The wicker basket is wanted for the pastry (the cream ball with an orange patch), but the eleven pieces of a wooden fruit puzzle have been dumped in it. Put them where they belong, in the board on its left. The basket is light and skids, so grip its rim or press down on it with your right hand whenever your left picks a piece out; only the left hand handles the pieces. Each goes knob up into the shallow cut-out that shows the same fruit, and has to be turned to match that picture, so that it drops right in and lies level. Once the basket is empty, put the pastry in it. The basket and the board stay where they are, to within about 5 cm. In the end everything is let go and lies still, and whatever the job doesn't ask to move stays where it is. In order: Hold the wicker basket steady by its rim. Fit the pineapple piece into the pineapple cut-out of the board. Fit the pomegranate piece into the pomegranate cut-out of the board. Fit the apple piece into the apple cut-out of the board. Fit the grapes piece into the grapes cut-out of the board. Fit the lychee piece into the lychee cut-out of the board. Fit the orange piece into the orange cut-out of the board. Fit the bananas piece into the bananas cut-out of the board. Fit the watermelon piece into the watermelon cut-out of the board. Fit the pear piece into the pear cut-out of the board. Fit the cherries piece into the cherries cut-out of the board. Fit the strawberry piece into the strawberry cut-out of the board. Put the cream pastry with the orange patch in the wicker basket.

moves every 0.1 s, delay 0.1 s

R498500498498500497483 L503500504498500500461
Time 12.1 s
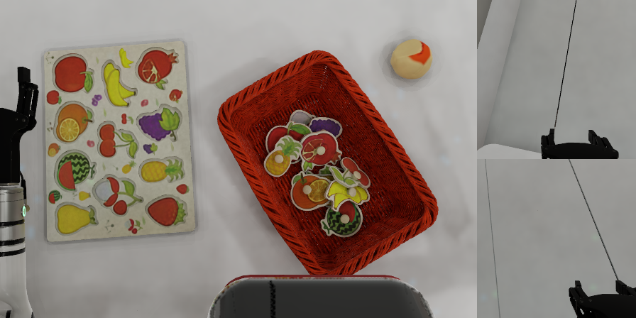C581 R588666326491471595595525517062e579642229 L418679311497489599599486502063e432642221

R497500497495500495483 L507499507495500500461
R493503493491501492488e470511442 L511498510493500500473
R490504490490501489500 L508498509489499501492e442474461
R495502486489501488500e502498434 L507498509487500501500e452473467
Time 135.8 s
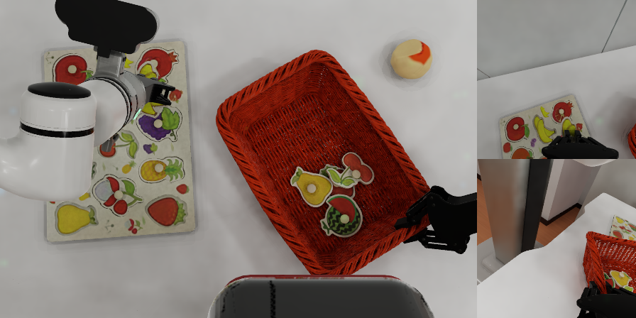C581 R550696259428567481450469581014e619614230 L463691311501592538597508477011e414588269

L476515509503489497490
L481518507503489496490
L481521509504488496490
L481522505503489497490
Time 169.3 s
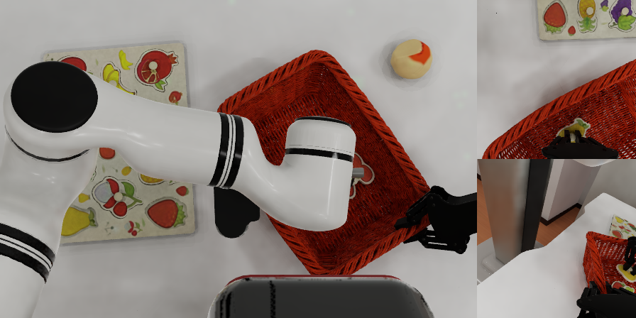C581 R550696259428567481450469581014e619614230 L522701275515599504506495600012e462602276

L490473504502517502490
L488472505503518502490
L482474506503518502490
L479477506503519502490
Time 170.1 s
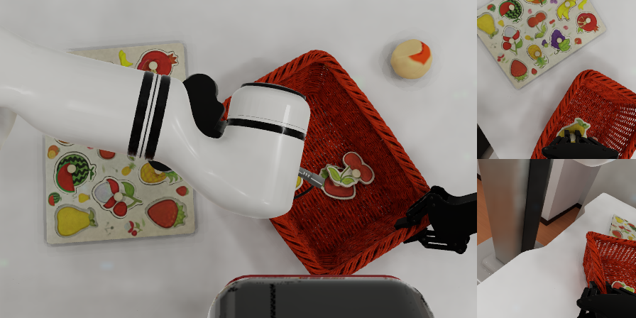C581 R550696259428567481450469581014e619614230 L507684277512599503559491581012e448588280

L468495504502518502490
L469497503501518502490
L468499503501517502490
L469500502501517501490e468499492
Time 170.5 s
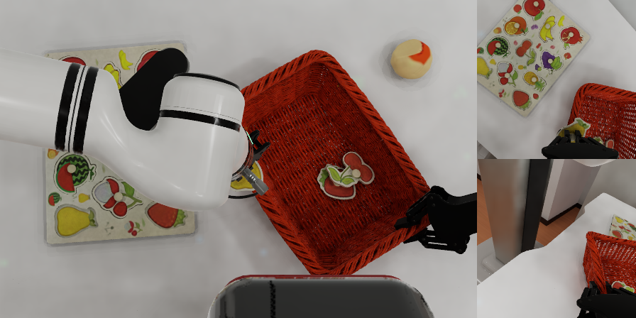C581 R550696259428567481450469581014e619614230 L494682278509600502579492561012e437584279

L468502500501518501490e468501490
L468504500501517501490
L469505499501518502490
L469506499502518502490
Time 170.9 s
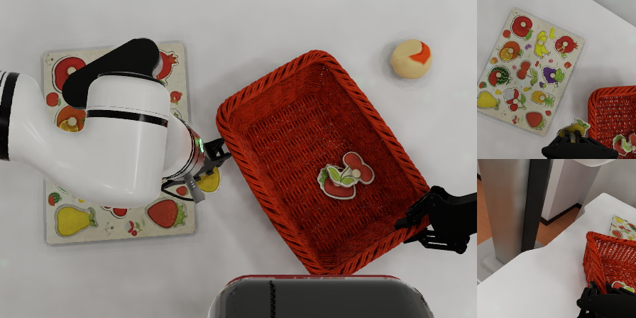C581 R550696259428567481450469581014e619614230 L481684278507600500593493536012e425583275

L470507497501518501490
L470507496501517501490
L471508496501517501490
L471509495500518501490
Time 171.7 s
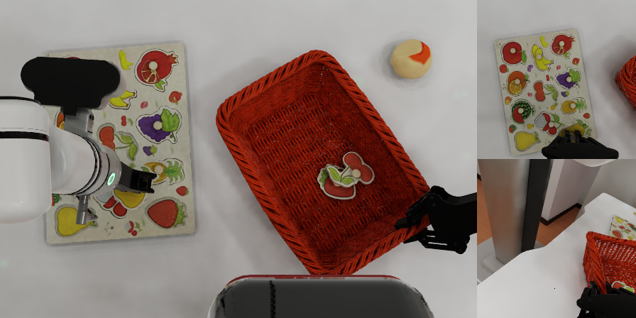C581 R550696259428567481450469581014e619614230 L458692273504600500598496479012e408580264

L474513492500517501490
L474513492500517501490e486502486
L474514492500518501490
L474516491500517501490
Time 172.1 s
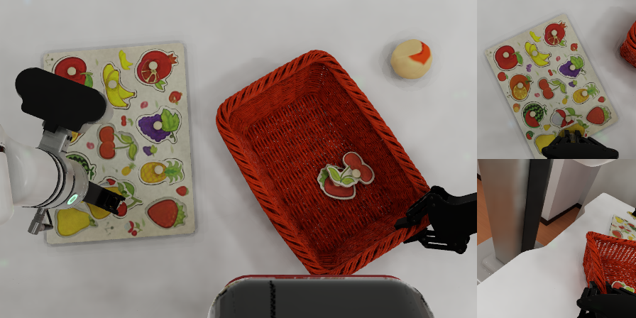C581 R550696259428567481450469581014e619614230 L447697270502600499588498453012e403579259

L477517491500517501490
L481515493500516501490
L487510496500511501490
L491510498500506500490
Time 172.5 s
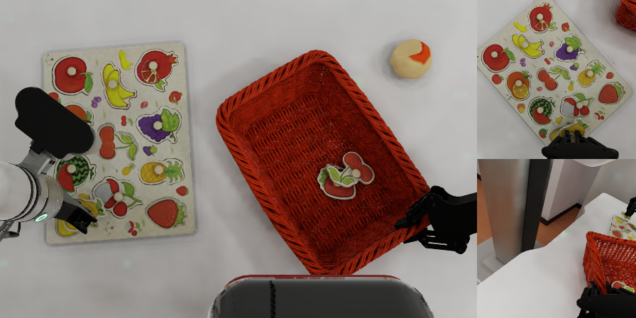C581 R550696259428567481450469581014e619614230 L439703267500600498576499435012e400580256

L493512498500504500490
L495511496499503500490
L498509497
L498507498500502500490
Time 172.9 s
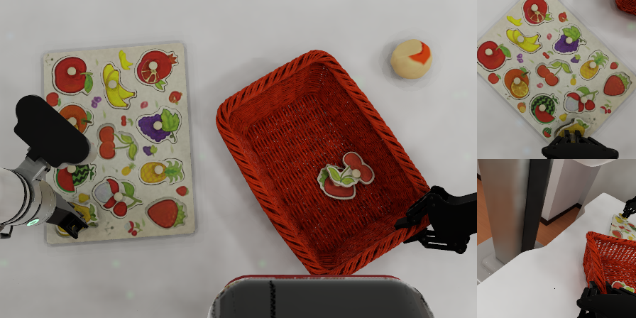C581 R550696259428567481450469581014e619614230 L436707266499600498573499431012e400582256

L498507498
L498507498500502500490
L497507498500503500490
L498506498
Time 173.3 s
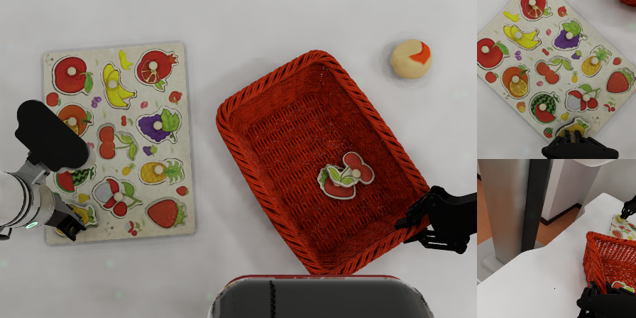C581 R550696259428567481450469581014e619614230 L435710265499600498570499429012e400584255

L499503499
hold
hold
hold
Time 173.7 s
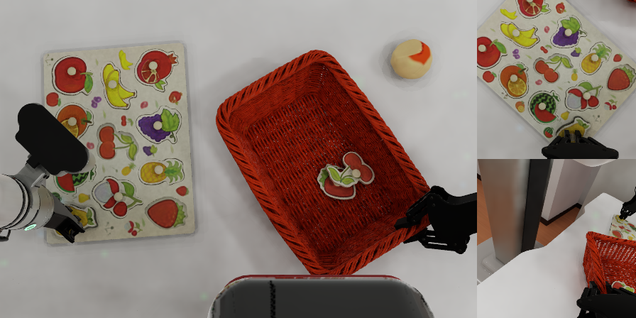C581 R550696259428567481450469581014e619614230 L434710265499600498570499429012e400584255

L501502500
L500502500
L501503500500501499490
L500503500
hold
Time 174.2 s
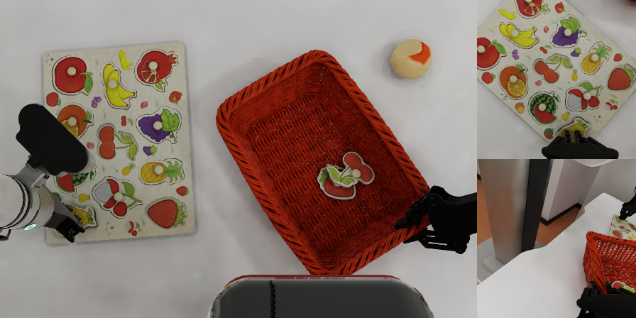C581 R550696259428567481450469581014e619614230 L434711265500600498569499428012e400585255

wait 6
L500501500
hold
L500501499
L500502500
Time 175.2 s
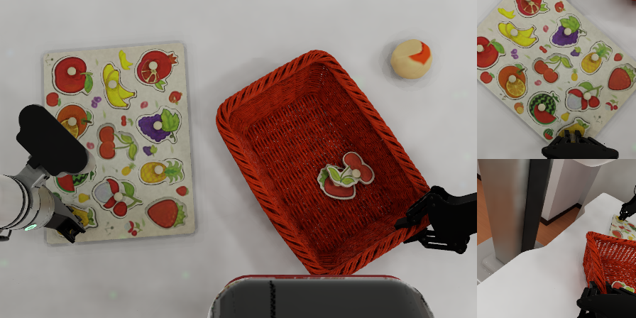C581 R550696259428567481450469581014e619614230 L434712265500600498569499428012e400585255

hold
L500501500
L500501500
hold
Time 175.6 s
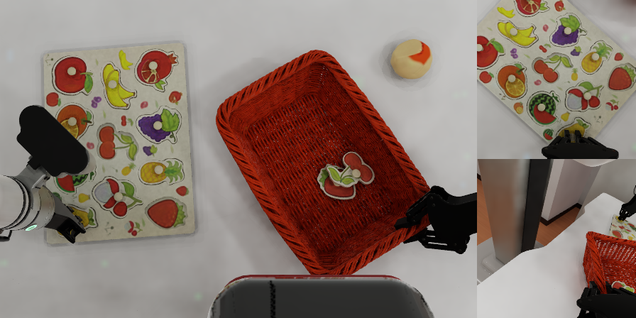C581 R550696259428567481450469581014e619614230 L434712265500600498569499428012e400586255

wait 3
L500501500500501501514
L500501500500500500510
L501500500500500500507
hold
hold
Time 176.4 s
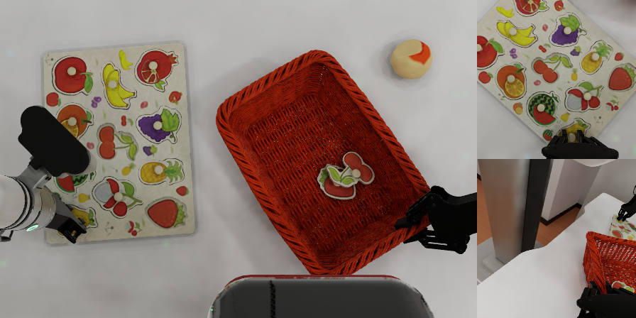C581 R550696259428567481450469581014e619614230 L434713265499600498569499428021e400586255

hold
L500494500
L500488500
L506480504
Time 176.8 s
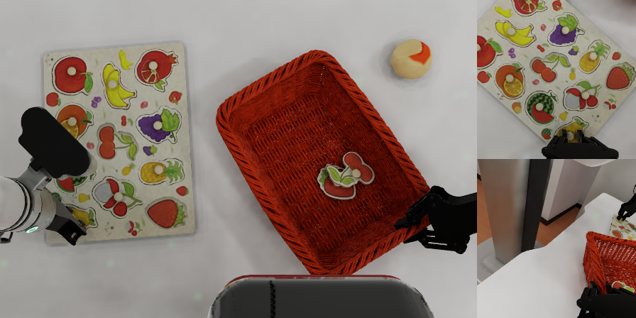C581 R550696259428567481450469581014e619614230 L435710264500600497569498428021e400584256

L513476506500501500500
L524477507
L528480508501502500500
L527484506501503499500
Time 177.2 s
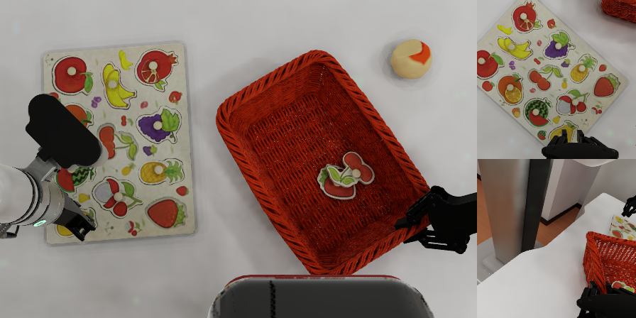C581 R550696259428567481450469581014e619614230 L443702266500600498568498427021e403580259

L528487505
L531487506500502500500
L535487506500504499500
L534488505500503499500
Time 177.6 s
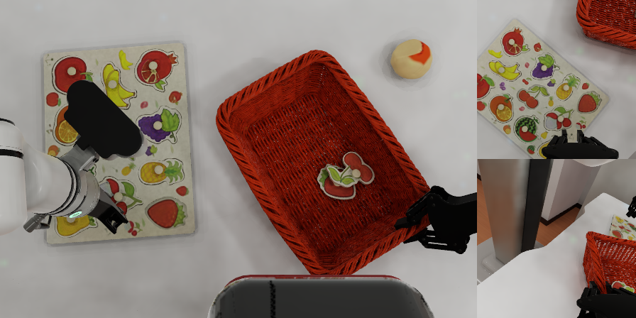C581 R550696259428567481450469581014e619614230 L455696268501600498566498425021e409580265

L535489505
L535489505501503499500
L535490506501503499500
L535491506
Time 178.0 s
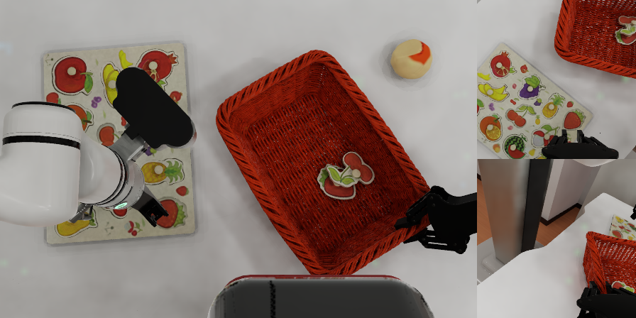C581 R550696259428567481450469581014e619614230 L469692270502600499565498424021e418580271

L536492506500502499500
L536492505500503499500
L536493504
L536493504500503500500
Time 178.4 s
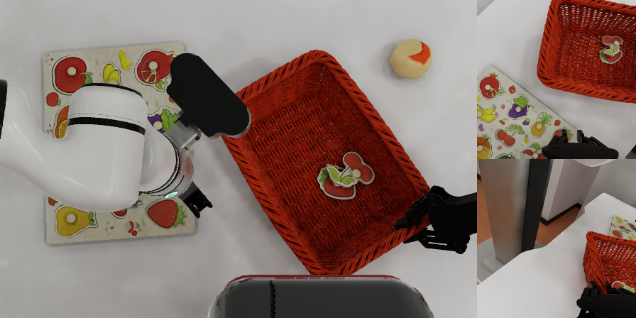C581 R550696259428567481450469581014e619614230 L483689273503600499563497423021e429581277

L536494504500503499500
L536494505500503499500e528507507
L535495504
L535497503500502500500
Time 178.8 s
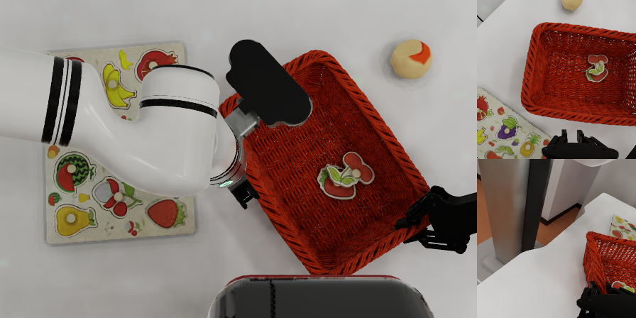C581 R550696259428567481450469581014e619614230 L498686275504600499561497421021e441582280

L537497503500503499500
L537497503
L536499503500502499500
L536500503
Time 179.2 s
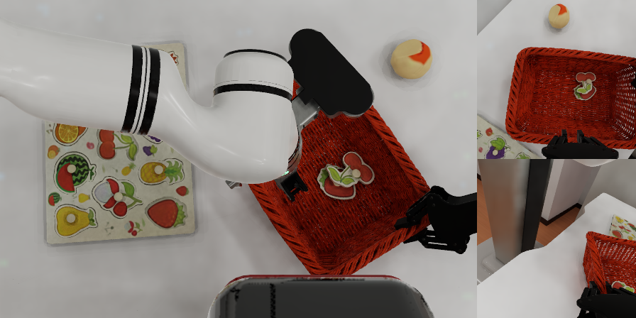C581 R550696259428567481450469581014e619614230 L512685278505600499559496419021e453584280

L536501503500502500500
L536504502500503500500e531515494
L535507501500503499500e530517492
L529509500
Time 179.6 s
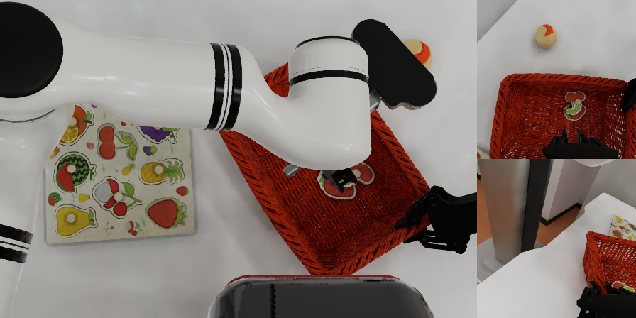C581 R550696259428567481450469581014e619614230 L526687280506600499556496418021e465588278

L520505500
L515508499500501500500
L512512500
L511512499
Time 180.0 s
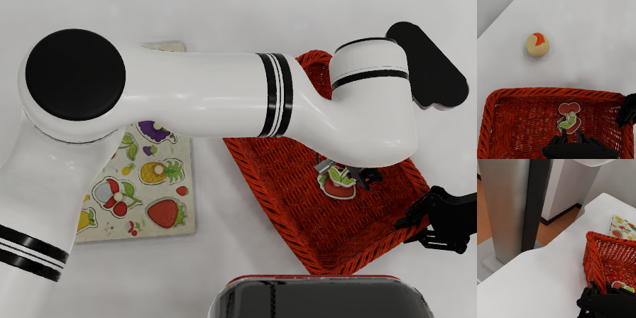C581 R550696259428567481450469581014e619614230 L533690281506600499556496417021e472591276

L509510499500501500500
L507508500
L506507500
L505506500
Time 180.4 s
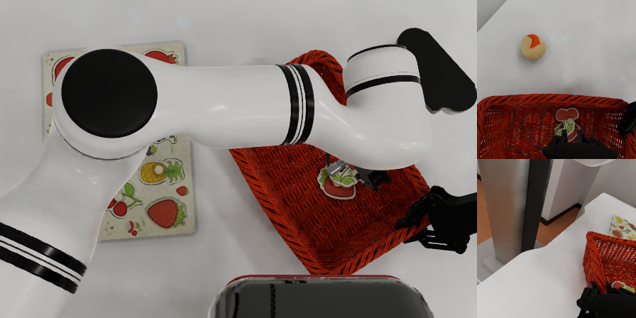C581 R550696259428567481450469581014e619614230 L536694281506600499555496417021e476594274

L505505499500501499500
L506505499
L505505501
L502503500
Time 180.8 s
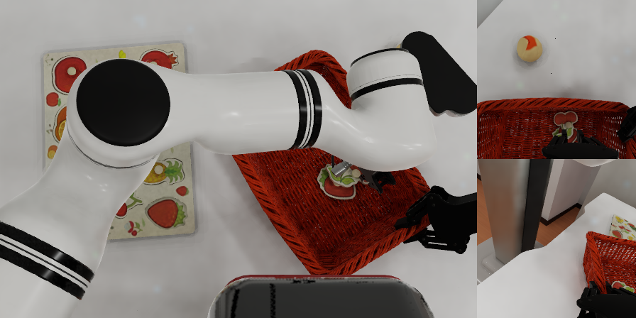C581 R550696259428567481450469581014e619614230 L538696281507600499555496416021e477595273

L502501499
hold
hold
L501502500501500500500
L501505500502500499500
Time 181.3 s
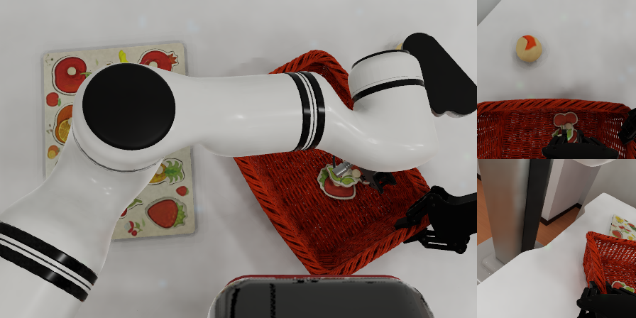C581 R550696259428567481450469581014e619614230 L538696281507600500555496417021e478596273

L501507500503501499500
L500507500503501499500
L500507500503500499500
L501508499
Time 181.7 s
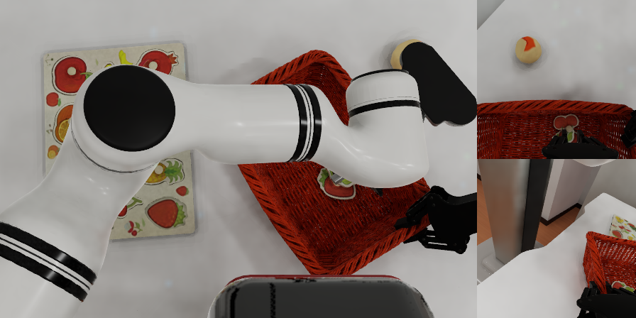C581 R550696259428567481450469581014e619614230 L538699281509600504554498416021e478597273

L500505500
L500505500502500500500e503496500
L500506501e503496500
L503505501502501499500
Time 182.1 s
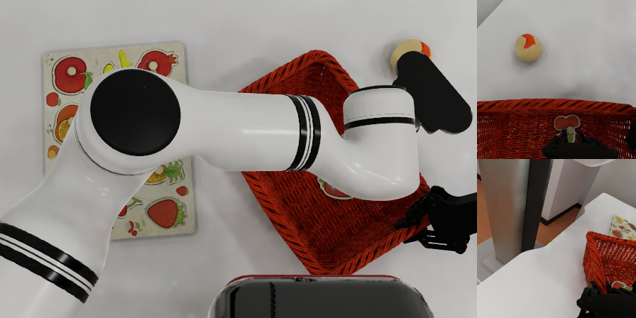C581 R550696259428567481450469581014e619614230 L538701280509599506554500416021e478597272

L501507501
L501508499502500499500
L500508499
L500505499
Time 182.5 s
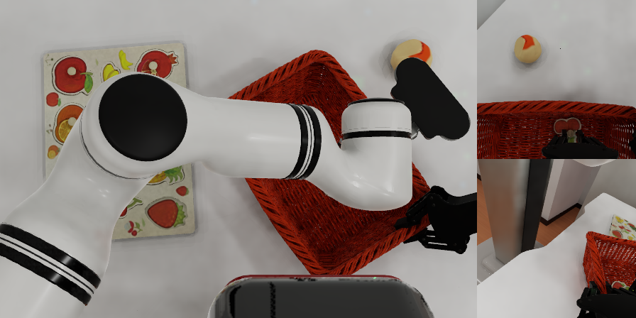C581 R550696259428567481450469581014e619614230 L539704281510599508554501416021e479598272

L500505500
L500506501
L500506500e504499498
L500506500e505498498
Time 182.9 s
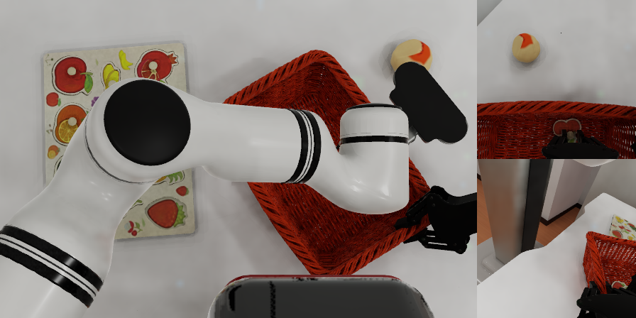C581 R550696259428567481450469581014e619614230 L539706281510599508554501416021e479599271

L502504501
L501504501
L501504500500501500493
L500504500500500500493
